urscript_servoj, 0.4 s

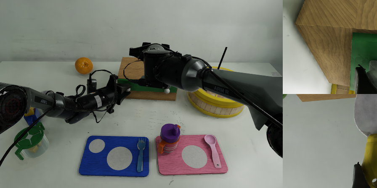R joints 40 123 -101 -79 41 -83, 536 -29 230, 94 -5 -34, 7 99 7, 26. L joints -13 129 -71 42 -47 -114, 523 64 79, 70 -66 -25, 19 -17 97, 20. Camera 12 19 520, 74 -1 -67, -1 -100 1
servoj([0.6949, 2.1495, -1.7611, -1.3748, 0.7139, -1.4421]) # right
rq_move(189) # right
servoj([-0.2274, 2.2586, -1.2438, 0.7281, -0.8132, -1.9911]) # left
rq_move(204) # left

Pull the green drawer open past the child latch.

rq_move(220) # right
servoj([-0.2291, 2.2427, -1.2036, 0.7084, -0.8364, -1.9608]) # left
rq_move(223) # left
